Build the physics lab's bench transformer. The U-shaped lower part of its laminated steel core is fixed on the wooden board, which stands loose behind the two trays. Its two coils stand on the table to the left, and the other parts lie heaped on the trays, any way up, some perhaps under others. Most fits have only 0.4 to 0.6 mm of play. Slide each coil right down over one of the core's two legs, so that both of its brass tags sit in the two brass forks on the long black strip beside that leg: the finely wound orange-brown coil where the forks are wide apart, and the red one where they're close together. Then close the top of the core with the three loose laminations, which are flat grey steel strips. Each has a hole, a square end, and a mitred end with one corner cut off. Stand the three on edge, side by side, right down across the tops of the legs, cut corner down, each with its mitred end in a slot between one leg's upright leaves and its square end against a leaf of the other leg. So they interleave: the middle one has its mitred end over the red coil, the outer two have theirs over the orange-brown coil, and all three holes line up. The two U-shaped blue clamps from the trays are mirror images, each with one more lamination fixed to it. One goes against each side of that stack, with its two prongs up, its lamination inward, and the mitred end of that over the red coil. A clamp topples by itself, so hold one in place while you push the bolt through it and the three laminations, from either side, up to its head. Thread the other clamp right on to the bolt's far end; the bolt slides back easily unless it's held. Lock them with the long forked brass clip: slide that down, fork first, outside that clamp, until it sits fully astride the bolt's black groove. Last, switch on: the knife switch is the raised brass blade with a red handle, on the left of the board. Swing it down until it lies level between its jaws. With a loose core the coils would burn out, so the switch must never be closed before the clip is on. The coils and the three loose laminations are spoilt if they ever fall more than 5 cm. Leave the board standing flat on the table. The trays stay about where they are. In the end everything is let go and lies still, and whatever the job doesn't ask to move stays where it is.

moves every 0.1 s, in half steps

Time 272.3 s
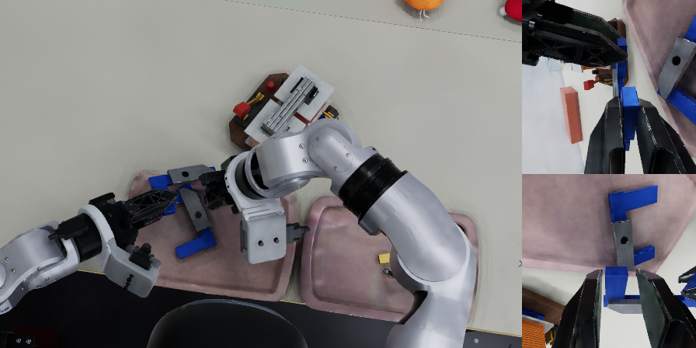C575 R488714299457590496413458473025e541666276 L476709298575547547468587464009e415677241

R504502501
R508490503
R512478502
R528468484505500507500
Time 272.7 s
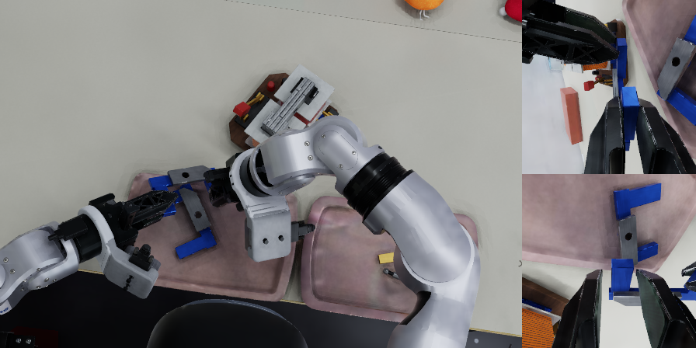C575 R490713299458591497413459474025e544665275 L476709297575547547468588464009e415677241

R542466464510500515500
R548474447513500523500 L503492508497498492492
R540482438516496526500 L504486516492496487492
R535484445517496524500 L502484518488494485492
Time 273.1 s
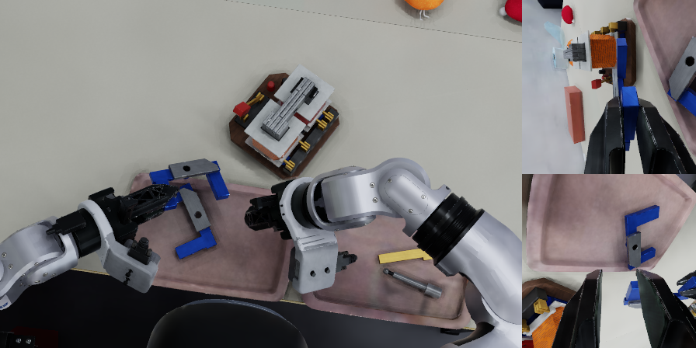C575 R500709292449586503417452474025e559665267 L476707299576544547472589464009e415677242

R536482449517494526506 L505482524479492481492
R540482452518496530506 L510474531475490475492
R541486460516496528506 L515466538472486469492
R532486470514494526500 L515470538470484470492
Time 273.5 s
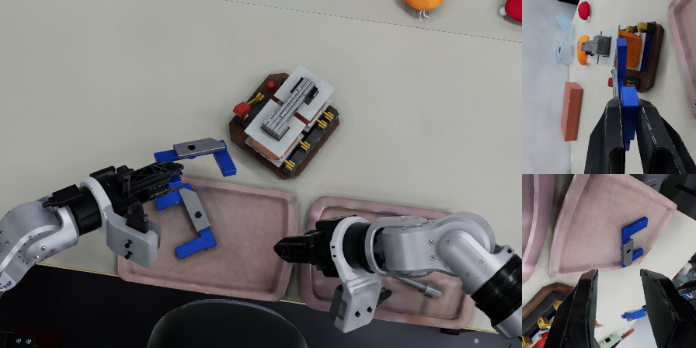C575 R509707284436576511425441470031e571665252 L478701304580538547486587452009e416679246

R522488481511494521500 L519470540470482470492
R521492489506496515500 L522470542470480472492
R519494491504498516500e509506473 L525474539468478474492
R524498495502500516500e509506473 L531476536470480474492
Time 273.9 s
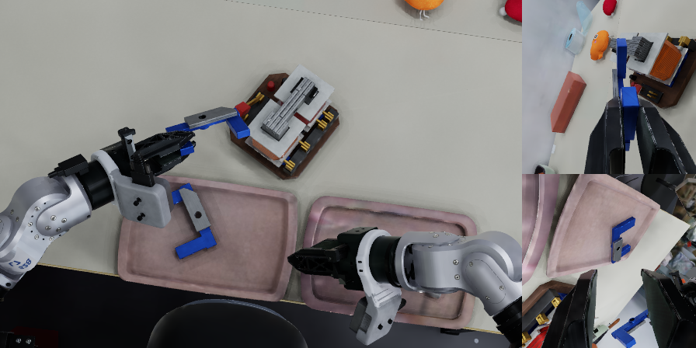C575 R513706281426566512434433465032e574665244 L483694313580530551511577437009e419682252

R525496503502500516505 L534480532470478474492
R523492507504500514505 L536484532471478476492
R523498507500502512505 L540488527473476477492
R523500507497504510500 L542492525473476477492
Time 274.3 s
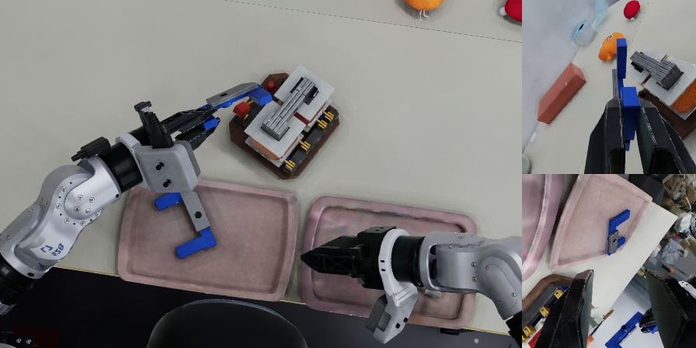C575 R516704282421560513440429464037e574665241 L489690318578527557530564429009e423686258

R520500512495504511500 L541498517473476477492
R520500514495504511500 L540500515475476479492
R518500518495504511505 L542502511475476479492
R517500520495506509505 L543504508475476479492e564540526
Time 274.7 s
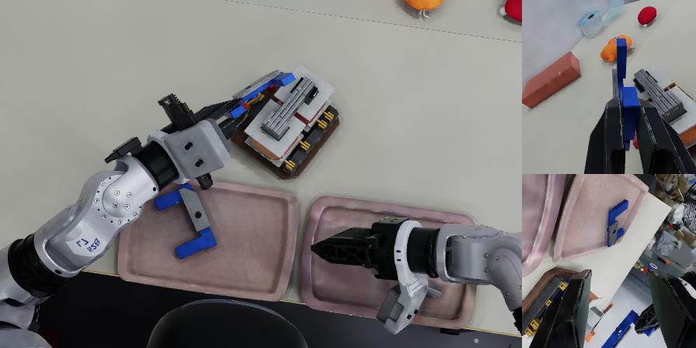C575 R519704284417554513445424466040e574666242 L497689321573525564550545426009e431691264

R515500524495506507500 L543508504475476479492e569542519
R516498526493508507500 L539508505477476479492
R515498538491512505500 L535504506479476479492
R516498546490514501500 L538506501479478477492
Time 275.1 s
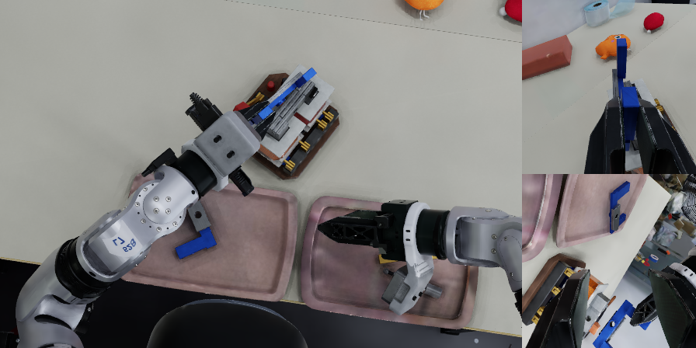C575 R521703291416551516446421470043e573668246 L505692321566526571567521429009e445699266

R513496555490518497500 L532506500483480480492
R511496551489520495500 L526504499488484485492
R508498543491518495500 L520504497491490491492
R507498535491516495500 L520502497493494493492
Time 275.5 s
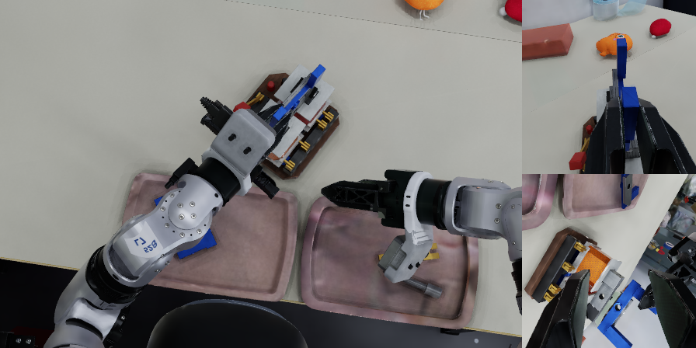C575 R522701300420555522441422479043e571668251 L509694321560527575576509436009e453703265

R505500526494512497500 L518500496495496495492
R503498520496510497500 L518498496497498494492
R502498518498508496500 L518498496497498494492
R500496518498508496500 L518498496497498494492
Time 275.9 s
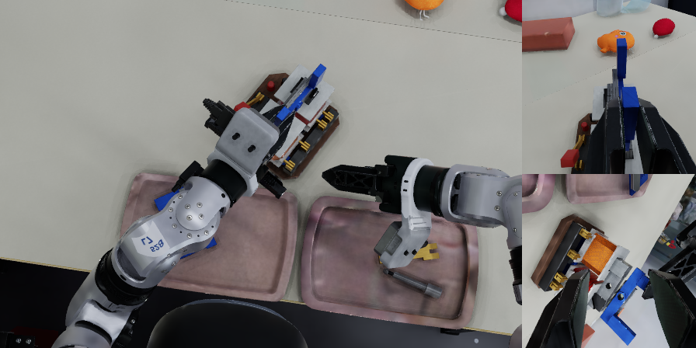C575 R523701304423558526437424483043e569668254 L510695321558528576579504438009e456704264

R502498518498508496500 L519496493497498494492
R502498516498508496500 L517498494497500494492
R500498516498508496500 L519498493497500494492
R500498512498506498500 L517496494
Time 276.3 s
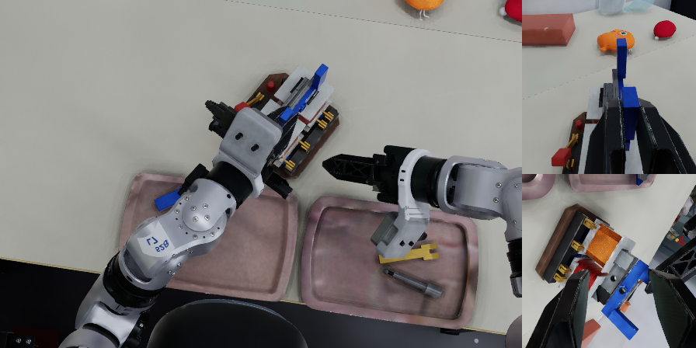C575 R523701307426561528434426486043e569667255 L511695321557528577580499441009e459705263

R499498508 L515496494
L513496494
L513496494
L513496494
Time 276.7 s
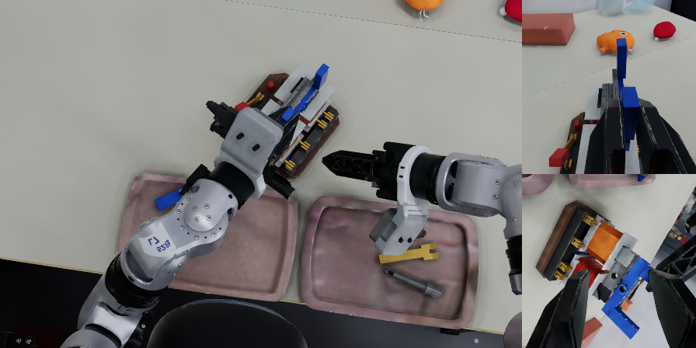C575 R523700308426561529434426487043e568667256 L511695321557528577581499441009e459705263

L513496494
L511496494
L509496495
L506494497
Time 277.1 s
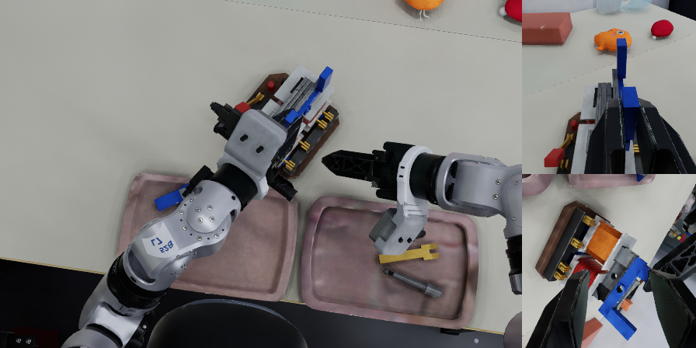C575 R523700308426561529434426488043e568667256 L512695320558529577580499440009e460705263

L504494499
L502494500
L502496500
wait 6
L498506498503500496492
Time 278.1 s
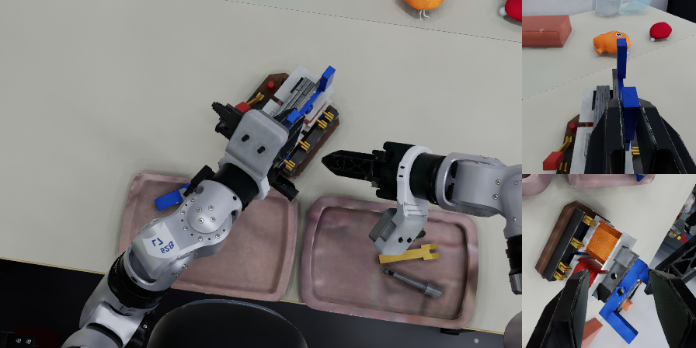C575 R523700308426561529434426488043e568667256 L513695320558527577580499440009e460705263

L494514497505502495492
L496520497503502496492
L496520501
L498518500
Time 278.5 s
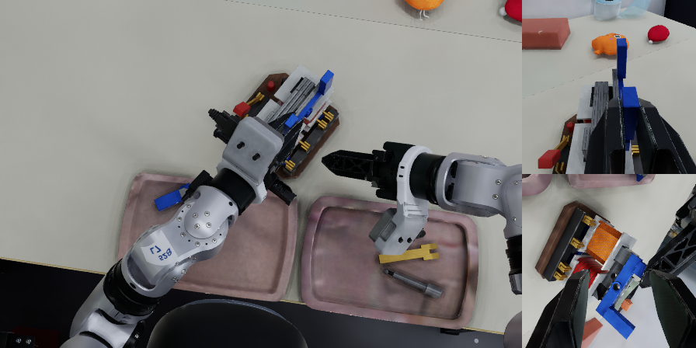C575 R523700308426561529434426488043e568667256 L512697320560524576579498439009e457706260

L496518501
L494518501
L494518501
L494514501
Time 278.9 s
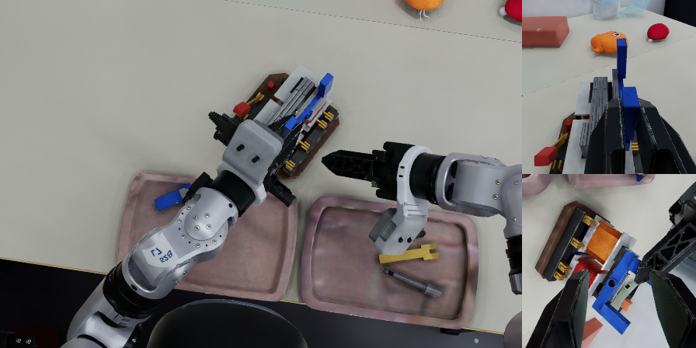C575 R523700308426561529434426488043e568667256 L512699320560523576579498439009e456707259

L494512501
L492512501
L494512501
L492512501
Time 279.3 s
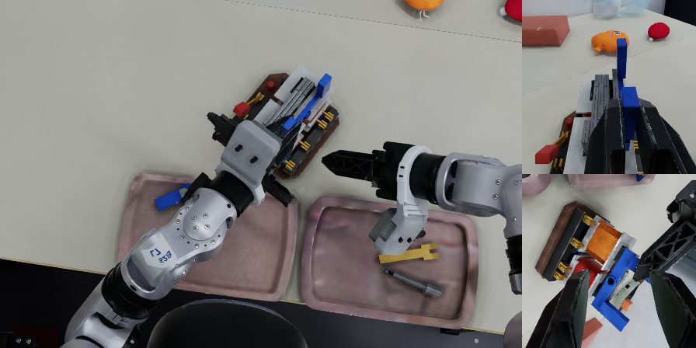C575 R523700308426561529434426488043e568667256 L512699320560523576579498439009e456707259

L494512499
L494510499
L496508501
L496506501
L496508501
L496506501
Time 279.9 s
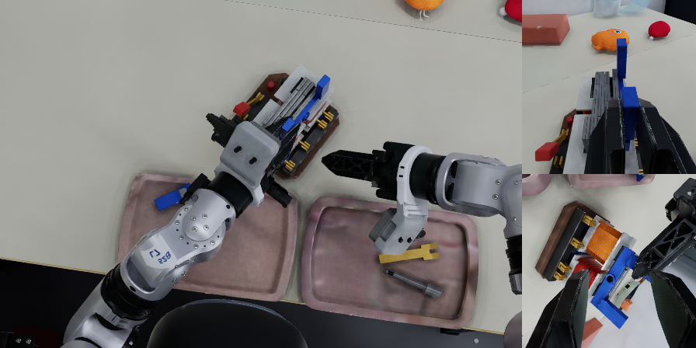C575 R523700308426561529434426488043e568667256 L512700320560524576579498439009e455707258

L496506501
L498504500
L498504500
hold
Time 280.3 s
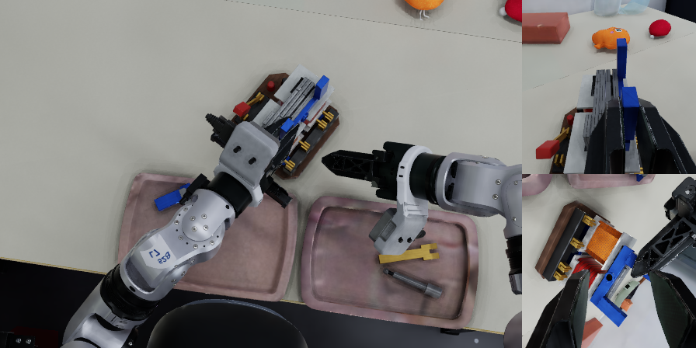C575 R523700308426561529434426488043e568667256 L511700320560524576579498439009e455707258

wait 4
L496502501
L496502502
L494502503
L496502502
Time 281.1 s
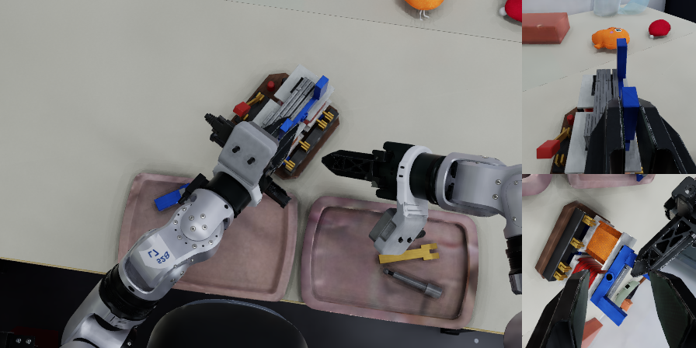C575 R523700308426561529434426488043e568667256 L511701320560524576579498438009e455707258

L496500502
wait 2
R499504496490506503500
R499510494480510505500
R501514490471516510500
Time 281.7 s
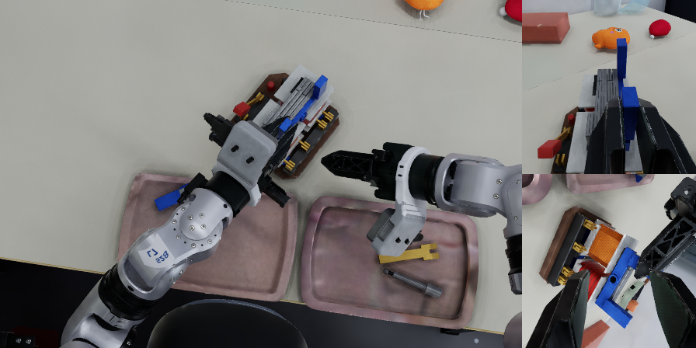C575 R523701307426562528435424495043e568667256 L511701320560524576579498438009e455707258

R503518490465518513500
R506520487464520517495
R512524486464522517495
R516524484466524519495
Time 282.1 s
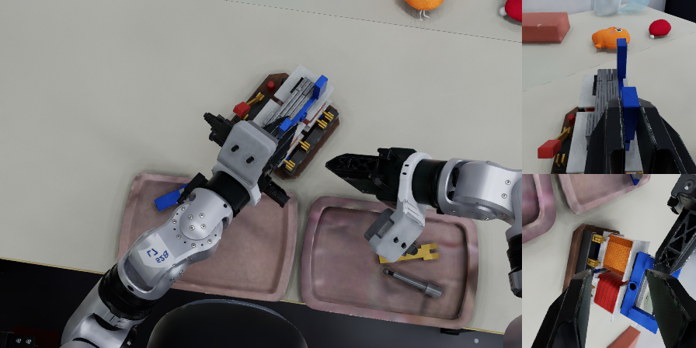C575 R524705305424560524443420519038e568668256 L511701320560524576579498438009e455707258

R522524485466524519500
R528524484466524519500
R530526482466524521500
R533526476464524519495
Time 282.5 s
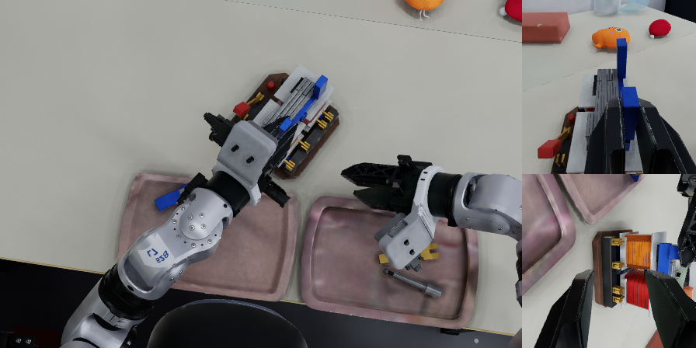C575 R528708303421557524454420540037e569670254 L511701320560524576579498438009e455707258

R539526473464524519495
R541524471464524517494
R542526468464524515500
R544524466463524511495
